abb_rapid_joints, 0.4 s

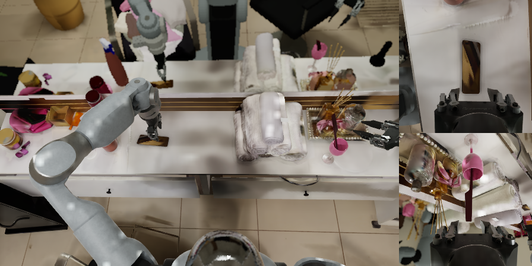R joints -125 8 108 92 -127 36 68, 461 -443 276, 59 59 -55, -70 71 1, 44. L joints 126 49 -72 -81 143 -21 -68, 544 267 68, 1 0 -100, 99 -10 1, 58. Camera 5 2 1155, 45 8 -89, 3 -100 -7
T_ROB_R: MoveAbsJ [-125.1,7.6,108.3,91.6,-126.5,35.8,68.5], vmax, fine, tool0;
T_ROB_R: g_MoveTo 43.7;
T_ROB_L: MoveAbsJ [126.3,49.3,-72.1,-81.0,143.1,-21.1,-68.1], vmax, fine, tool0;
T_ROB_L: g_MoveTo 57.8;

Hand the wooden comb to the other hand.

T_ROB_R: MoveAbsJ [-125.1,7.6,108.3,91.5,-126.5,35.8,68.5], vmax, fine, tool0;
T_ROB_R: g_MoveTo 44.4;
T_ROB_L: MoveAbsJ [131.1,49.9,-70.9,-81.0,142.2,-20.7,-62.7], vmax, fine, tool0;
T_ROB_L: g_MoveTo 58.9;
